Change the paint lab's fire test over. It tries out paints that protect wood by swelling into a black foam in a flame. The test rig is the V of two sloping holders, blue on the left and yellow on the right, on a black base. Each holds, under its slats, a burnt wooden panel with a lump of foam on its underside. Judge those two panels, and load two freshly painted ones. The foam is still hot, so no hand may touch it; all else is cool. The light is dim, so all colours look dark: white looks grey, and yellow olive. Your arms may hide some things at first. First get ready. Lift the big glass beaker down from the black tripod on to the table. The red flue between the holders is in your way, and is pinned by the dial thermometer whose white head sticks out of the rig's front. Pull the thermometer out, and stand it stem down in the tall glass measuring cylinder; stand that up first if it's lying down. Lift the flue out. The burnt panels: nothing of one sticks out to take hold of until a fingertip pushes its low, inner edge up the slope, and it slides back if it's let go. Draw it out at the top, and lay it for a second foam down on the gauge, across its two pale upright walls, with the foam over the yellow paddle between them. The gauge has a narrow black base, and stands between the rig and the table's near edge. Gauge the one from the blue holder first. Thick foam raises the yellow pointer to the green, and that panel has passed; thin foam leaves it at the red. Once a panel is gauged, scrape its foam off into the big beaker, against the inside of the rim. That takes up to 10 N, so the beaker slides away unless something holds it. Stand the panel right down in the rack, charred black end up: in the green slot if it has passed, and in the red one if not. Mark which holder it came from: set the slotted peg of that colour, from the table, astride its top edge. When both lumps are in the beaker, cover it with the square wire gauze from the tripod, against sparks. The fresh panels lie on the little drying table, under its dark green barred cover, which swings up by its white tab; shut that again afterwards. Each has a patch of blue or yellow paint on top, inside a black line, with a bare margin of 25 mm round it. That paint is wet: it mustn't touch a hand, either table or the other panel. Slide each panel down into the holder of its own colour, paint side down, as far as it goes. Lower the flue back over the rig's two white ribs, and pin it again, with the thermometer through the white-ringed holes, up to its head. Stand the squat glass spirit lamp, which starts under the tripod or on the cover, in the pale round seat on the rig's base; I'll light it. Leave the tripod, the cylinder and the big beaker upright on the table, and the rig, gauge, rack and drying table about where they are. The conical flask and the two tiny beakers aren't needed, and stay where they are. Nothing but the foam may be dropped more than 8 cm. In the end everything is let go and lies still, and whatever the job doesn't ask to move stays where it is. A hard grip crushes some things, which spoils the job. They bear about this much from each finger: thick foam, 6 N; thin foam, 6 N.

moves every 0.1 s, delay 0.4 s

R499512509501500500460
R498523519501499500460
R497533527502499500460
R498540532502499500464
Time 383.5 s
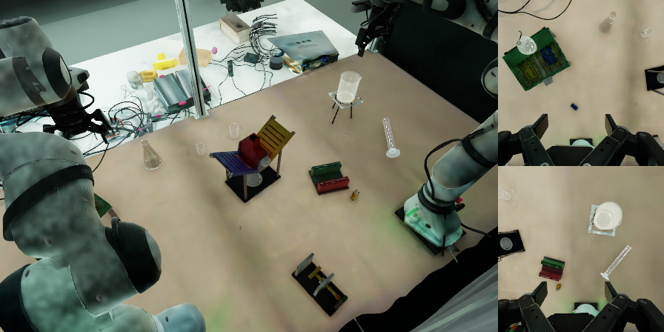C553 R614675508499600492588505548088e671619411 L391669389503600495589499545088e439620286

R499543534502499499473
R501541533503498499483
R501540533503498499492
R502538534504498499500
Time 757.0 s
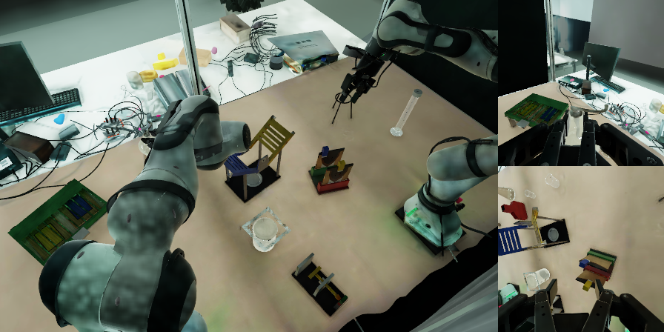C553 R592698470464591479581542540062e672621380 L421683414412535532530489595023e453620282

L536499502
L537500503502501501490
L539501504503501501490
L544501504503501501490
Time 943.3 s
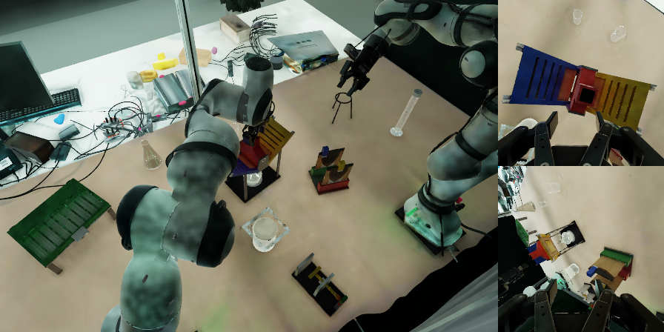C553 R597710498444565449574567502062e669623428 L508712437503599515553486583063e466633314

R545497508494505489500 L494496480502488489500
R550498510493505488500 L494496479502486488500
R541499509494504490500 L493496481502489491500
R542501510493504490500 L493496481502489491500
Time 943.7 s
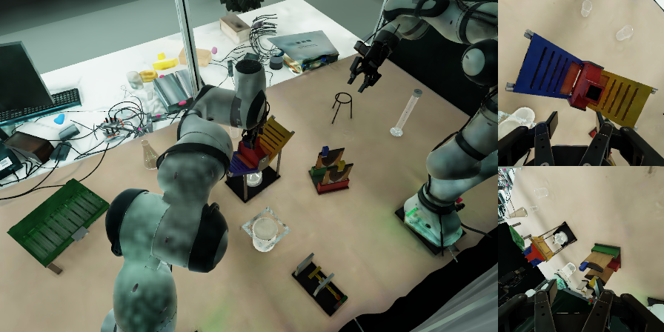C553 R609708501446567449579561496062e671623428 L508712434510598515542482589063e463630310

R544503511492504489500 L494496480502488490500
R549504512492504488500 L494496479502486489500
R540503510493503490500 L493496481503489491500
R541504511493504490500 L493496480503488491500
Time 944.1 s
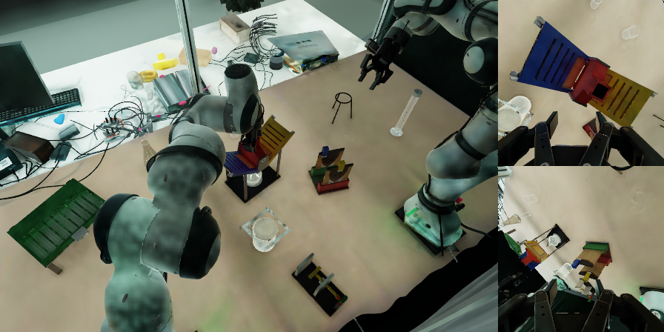C553 R620707504448568449583554488062e673624429 L508711431518597516531479593063e460627306

R543505512492504489500 L493496480502488490500
R549506513492505488500 L493496478502486489500
R541504511493504490500 L493497481502489491500
R542505511493504490500 L493497480502488491500
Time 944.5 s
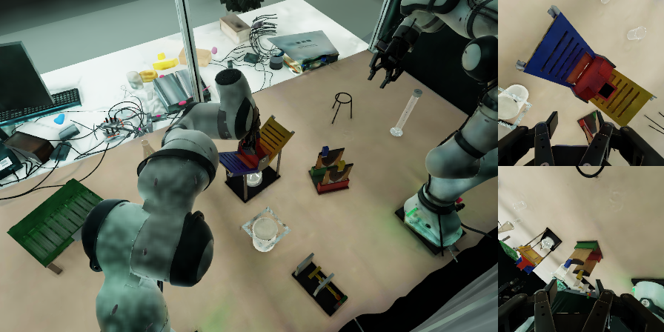C553 R631708507451569448586547482062e675625433 L508711428524595519519476595063e458625302

R544505512492504489500 L493497480502487490500
R549506513492505488500 L493497479502486489500
R541504511493504490500 L493497480502489491500
R542505511493504490500 L493497479502489491500
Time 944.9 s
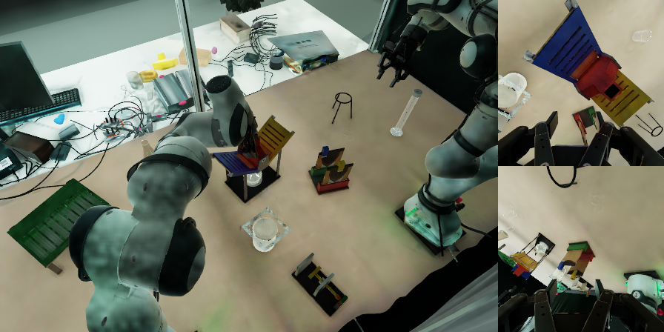C553 R643710511453570447588540475062e676627437 L508710425531593522506475597063e455623298

R544505511492504489500 L493496479502488490500
R549505513491505488500 L493496478502486489500
R541504511492504490500 L494497480502489491500
R542504512492504490500 L494498478502488491500
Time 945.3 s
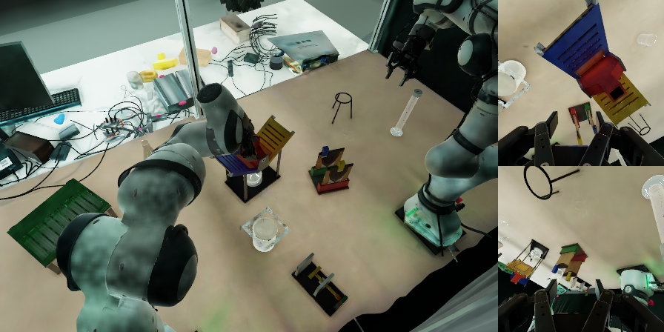C553 R654712515455571446589532468062e678629442 L507710422536590525493476597063e452622294

R545505513492505489500 L495497478502488490500
R550505514492505488500 L496497477502486489500
R541504511493504490500 L496498478502489491500
R542504511493504490500 L496498477502489491500
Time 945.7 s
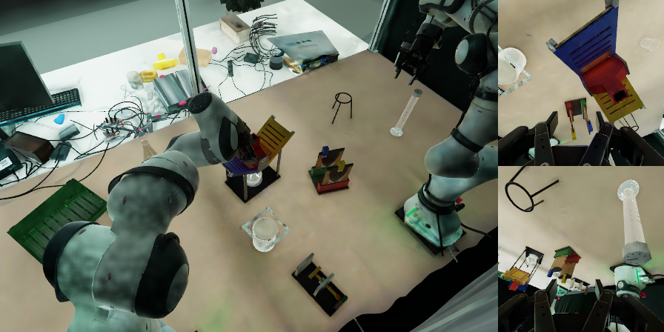C553 R665714518458571444590523462062e681633447 L506709420542586529481477595063e449621290

R544505512492505489500 L496497477502488490500
R550505514491505488500 L496497476502486489500
R542504511492504490500 L496498478502489492500
R529503508494503492500 L496498475501486490500
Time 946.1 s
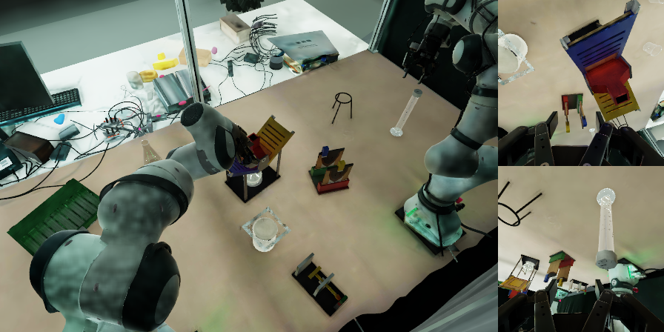C553 R676716522460571442589514456062e683637453 L506708417546582534468479593063e446620285

R517501504496501494500 L495497473501483487500
R510498501497500495500 L495497470501480484500
R507496499497499496500 L494497467501479483500
R507496497497499496500e496504504 L489496466501482485500
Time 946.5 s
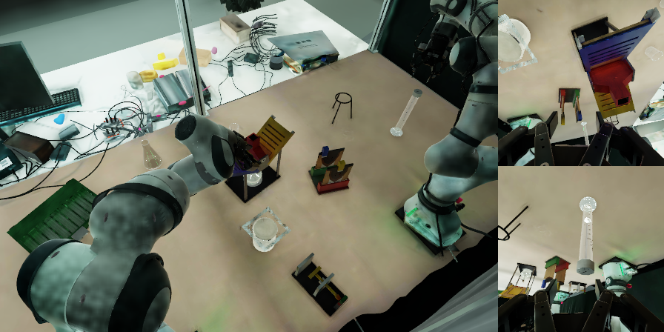C553 R687717525462571441587506451062e686643458 L506708414550577539457483588063e444619281

R507497497497500496500 L485495466501485487500
R506499498498500497500 L473493469502494493500
R503500499 L464491472502501498500e472505460
R502501499 L456489477503509503500e475506460
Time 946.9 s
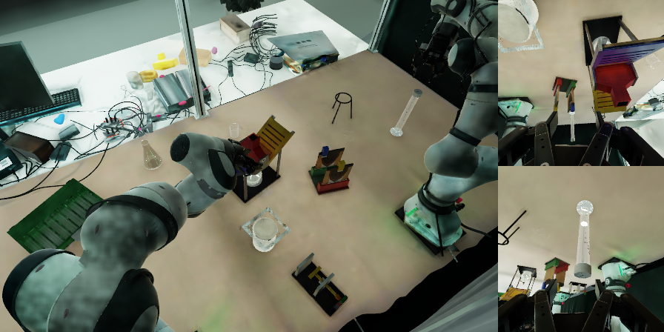C553 R689718526463571440587504451062e687645460 L506707410553569549439492579063e440619276

L455489479503513506500
L459490480503515508500
L472495482502511506500
L478498483501510506500
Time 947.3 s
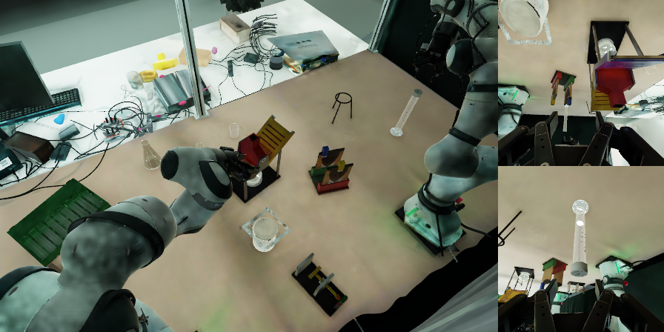C553 R690717526465571439587501451062e687645461 L501704405555565553433497574063e435619269

L482500485501510506500
L482500487501509506500
L482498490501508505500
L484498491502507504500
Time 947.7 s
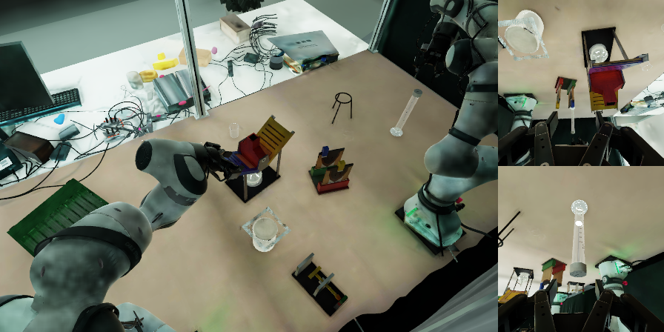C553 R691718526465571439587500451062e686646461 L491700403557567548442492581063e432620263

L485498492502507503500
L486499492501507503500
L486499492501507504500
L488499492501506503500
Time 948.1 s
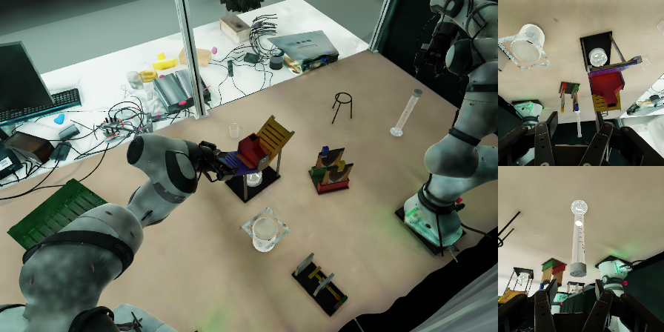C553 R691718526465571439587500451062e686646461 L487699401557570544448489585063e431621261

L491499493501504503500
L493501493501503502500
L495502493
L495502492
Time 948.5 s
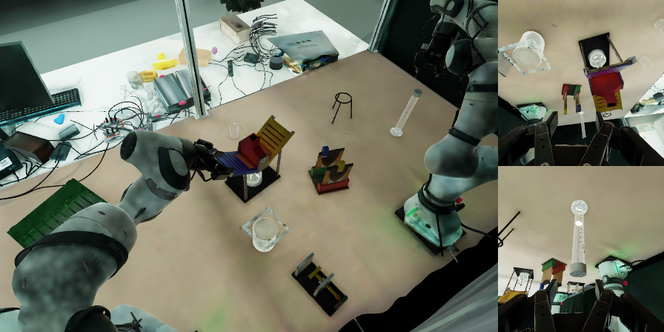C553 R691718526465571439587500451062e686646461 L484698400558570541453488587063e430621260

L495502492
L496502493
L498502494
L500502494
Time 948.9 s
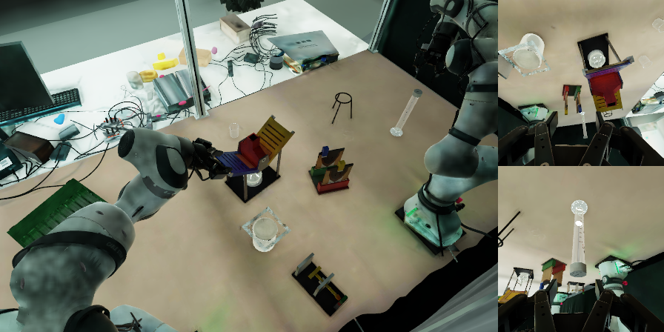C553 R691718526465571439587500451062e686646461 L483698400558571540454487588063e430621260

L502502495
L502501497
hold
hold
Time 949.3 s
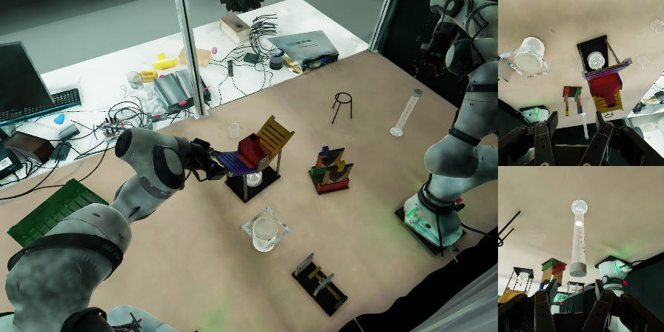C553 R691718526465571439587500451062e686646461 L481698400557571540456486589063e430621259

L500500502
L500500503
L500500503
L499500503
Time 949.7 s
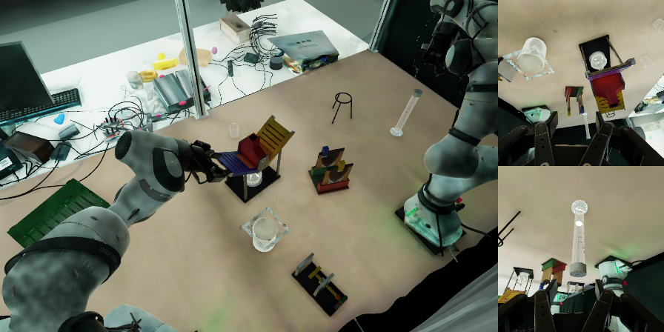C553 R691718526465571439587500451062e686646461 L482698398558571539456486589063e429621258

L499500503
L499500503
L500500502
L500501502
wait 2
R496507493
R492514487
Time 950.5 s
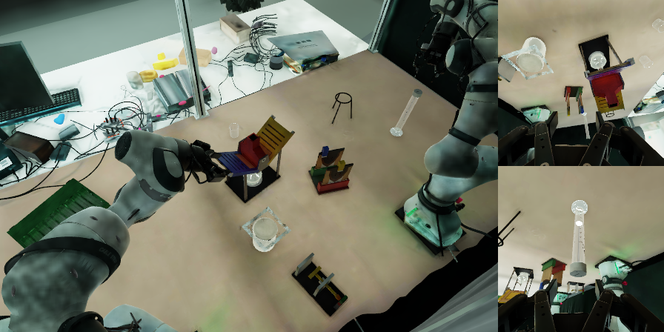C553 R691717526465571439587500451062e686645461 L482698398558571540456486589063e429621258

R490519483
R490521483
R492518484
R495512488
R497510490
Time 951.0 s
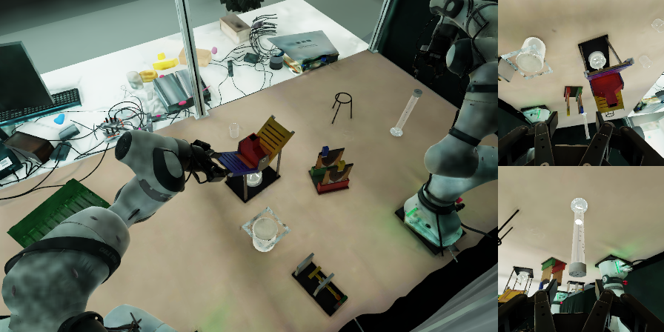C553 R690719524465570438587500451062e686644460 L482698398558571540456486589063e429621258

R499509493
R499509494
R499510494
R499510495
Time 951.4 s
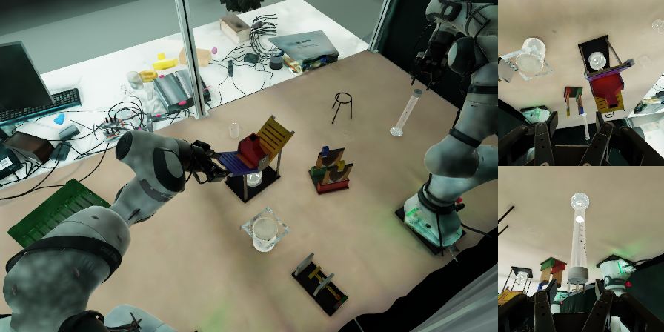C553 R687724519464569438587501450062e684641457 L482699399558571540456486589063e429621259

R499510495
R500508496
R502506498
R503504500
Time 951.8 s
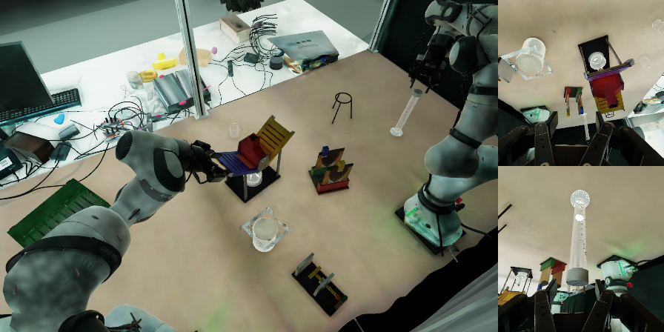C553 R685726517463569438587501450062e684640455 L482699399558571540456486589063e429621259

R504503502502499498500
R504502503502499498500
R504503503502499498500
R504502502
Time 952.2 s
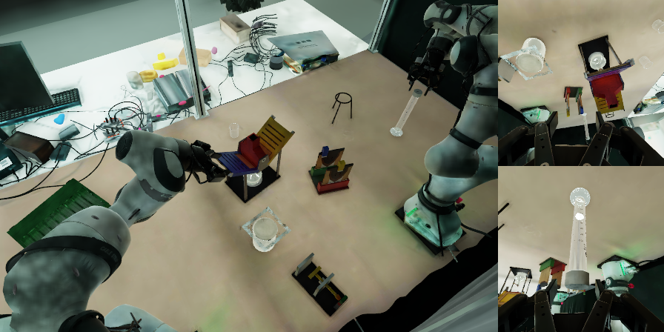C553 R684727515463569438587501450062e683639454 L482699399558571540456486589063e429621259

R503502501
R503501500
R502501499500499498460
R502500499499499499460
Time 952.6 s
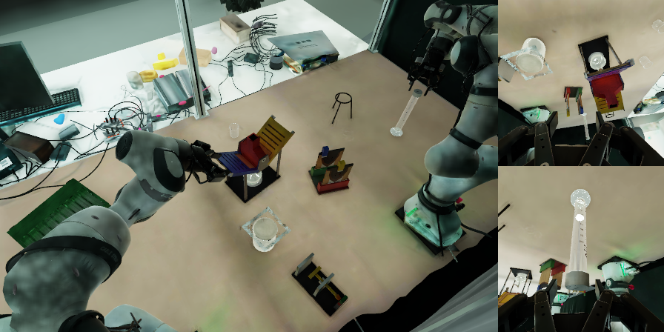C553 R684728516463570439586501450062e683638454 L482699399558571540456486589063e429621259

R501500500499499499460
R500500500500500500460
R500500500500500500460
R500500500500500500464
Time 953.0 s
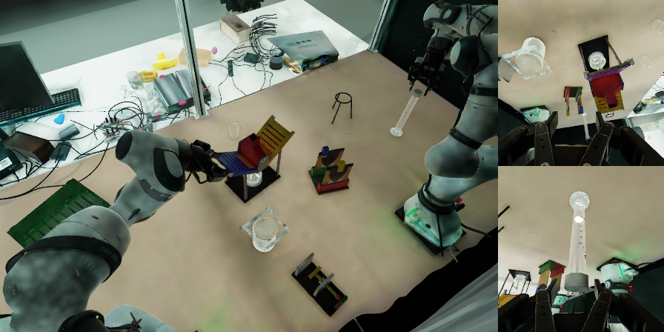C553 R685728516465571439587501451054e683638454 L482699399558571540456486589063e429621259

R500500500500500500464
R500500500500500500464
hold
hold
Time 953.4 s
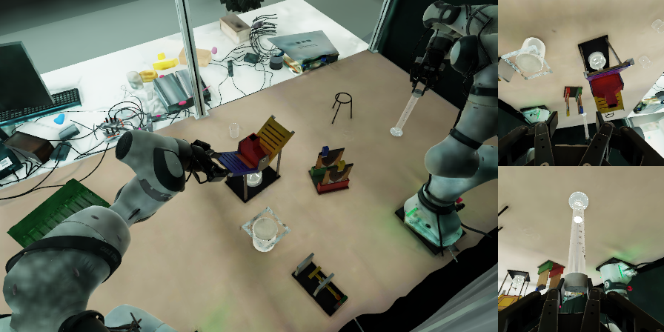C553 R685728516465571439587500451036e683638453 L482699399558571540456486589063e429621259

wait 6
R500480500
R500461500
R500442500
R501430501
R501426502
R501428502
R501430503
R500432504497501500490
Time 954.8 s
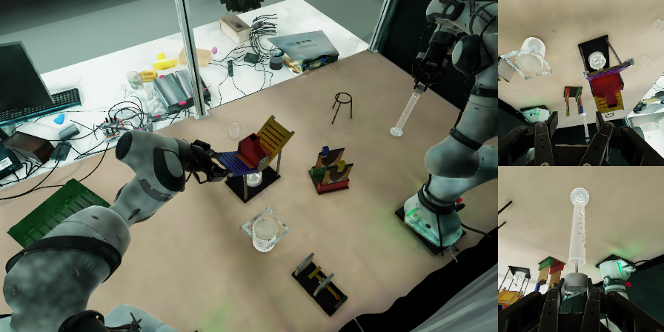C553 R685719515465571439588501452036e683636451 L482698399558571540456486589063e429621259

R500433505497502500490
R500433506497502501490
R499453508498502501490
R498473510498502502490
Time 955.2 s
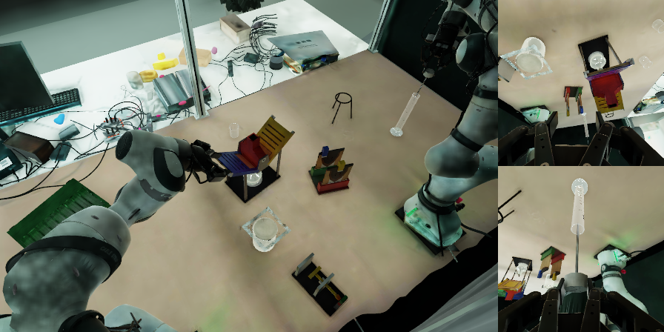C553 R685698515467572439588501453036e683634448 L482698399558571540456486589063e429621259

R485490502501499501490
R472497493503497501490
R460497485507494500490
R464497483507495500490
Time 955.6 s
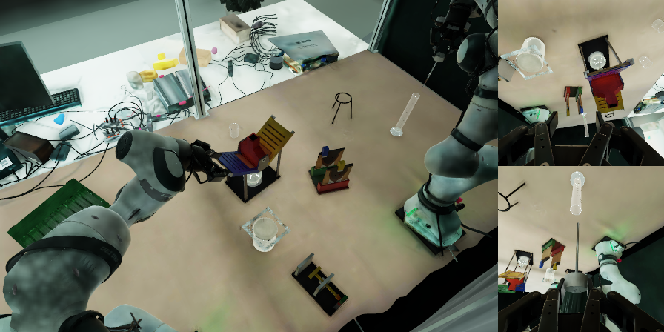C553 R686680513468573440588500453036e684634448 L482698399558571540456486589063e429621259

R463495476508494499490
R464496472509494498490
R461498469511494498490
R468500473508495498490
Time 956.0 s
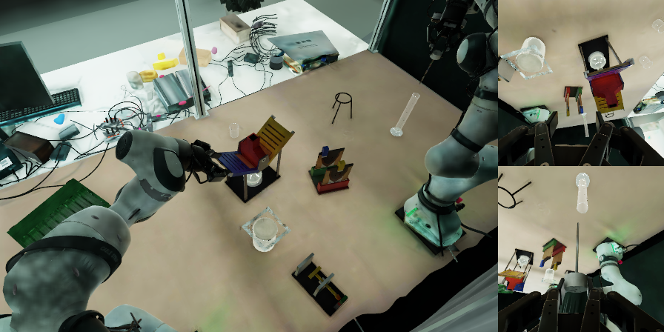C553 R680679513470575442590502456036e682632445 L482699399558571540456486589063e429621259

R467500472509495498490
R466501472509495498490
R462501471511494497490
R469501476509496497490
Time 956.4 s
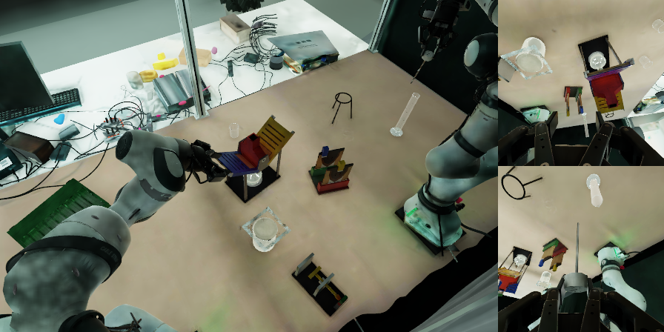C553 R670677508475581447593505464036e678625433 L482699399558571540456486589063e429621259

R468500475509496497490
R467499474510495497490
R463499473511494497490
R471500478509496497490
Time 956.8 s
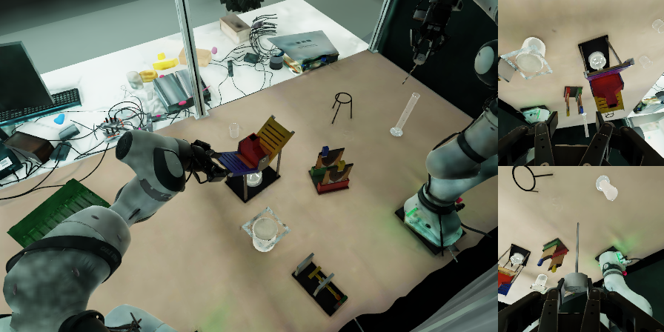C553 R660676501480586453596506471036e677621420 L482699399558571540456486589063e429621259

R470499478510496497490
R469499478511495497490
R464498476512494497490
R471498480509496498490
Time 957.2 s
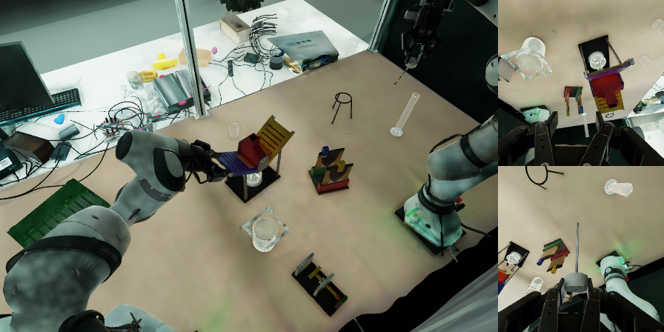C553 R649675494485591460598507479036e676619408 L482699399558571540456486589063e429621259

R470498479510496498490
R469498479511496498490
R464497477512495497490
R471497481509496497490
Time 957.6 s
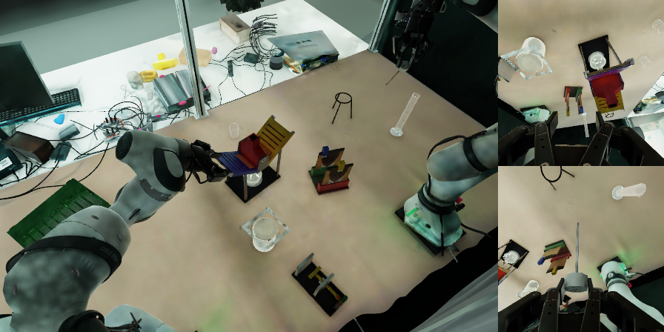C553 R640674487490594469599506487036e677618398 L482699399558571540456486589063e429621259

R469498480510496497490
R468499481511495498490
R464500479512494498490
R472500483509496499490
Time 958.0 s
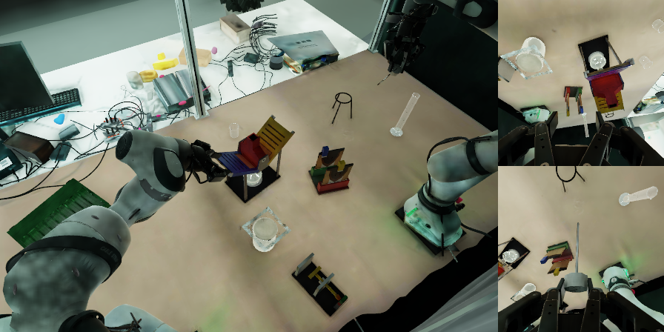C553 R630674481493597477600506494036e677619389 L482699399558571540456486589063e429621259

R472502481509496499490
R470504480510496500490
R466506477511495500490
R462509473512494501490e512509475
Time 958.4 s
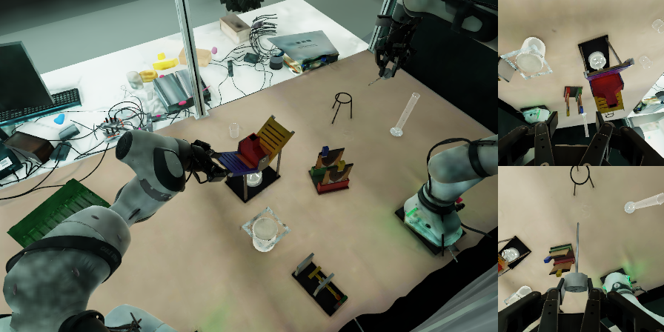C553 R620673475497599487600504502036e678621382 L482699399558571540456486589063e429621259

R462512470512494502490e514510474
R464513470512494503490
R466517471512494503490
R467519471511494504490
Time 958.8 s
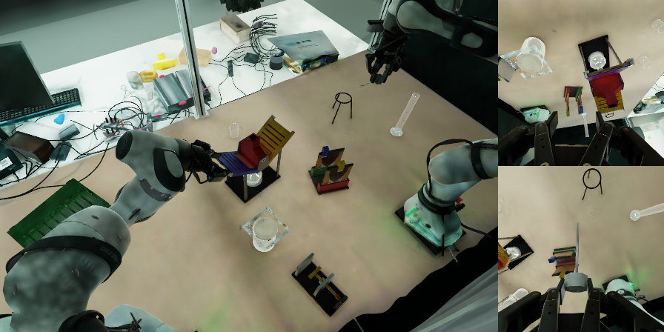C553 R611675468498600496600502510036e680623376 L482699399558571540456486589063e429621259

R467521470511494505490
R476516478507497504490
R475516476506497505490
R472518475506496506490
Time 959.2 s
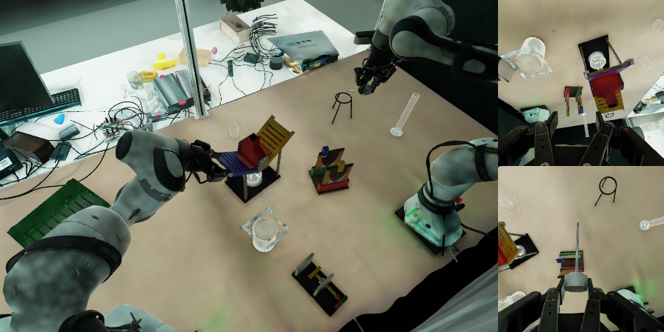C553 R600679460496600509598502519036e684625369 L482699399558571540456486589063e429621259

R466521470507495507490
R472517474505496506490
R473517472506496506490
R471517472506496507490
